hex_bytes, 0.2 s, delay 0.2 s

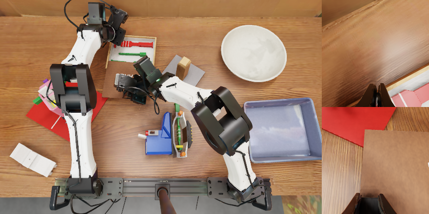R -132 766 292, -71 70 4, 7 1 100, 18. L -161 766 581, 35 75 56, 85 -1 -52, 0. Camera 816, 1 95 30, 100 -1 0

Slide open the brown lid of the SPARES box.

7EE7C98187F880D7EEFFF8008008007FC7F97FDFFF
